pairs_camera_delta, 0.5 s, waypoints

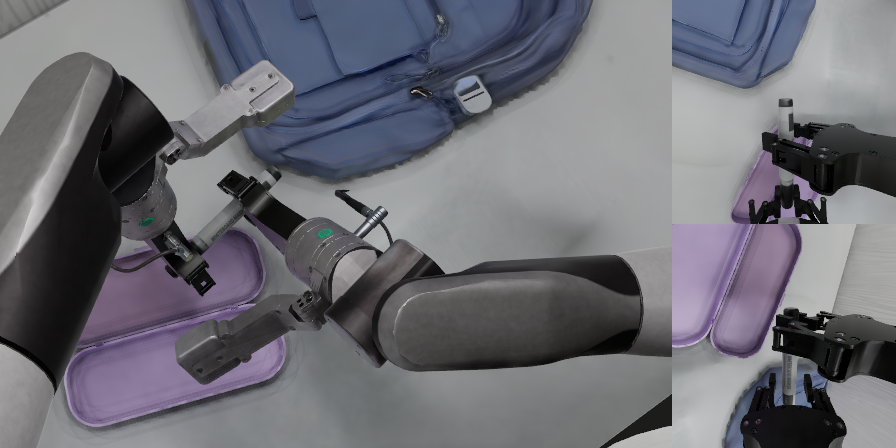R -87 -21 908, -51 -31 80, -51 -65 -57, 39. L -148 35 895, 7 36 93, 70 65 -30, 17. Camera 980, 0 -29 -96

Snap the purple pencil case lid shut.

R: position x=+11 y=+27 z=-26 rotation rx=+1.9 ry=-5.7 rz=-9.6 grip=+1 | L: position x=-5 y=+7 z=+2 rotation rx=+0.3 ry=+0.3 rz=+1.8 grip=-17
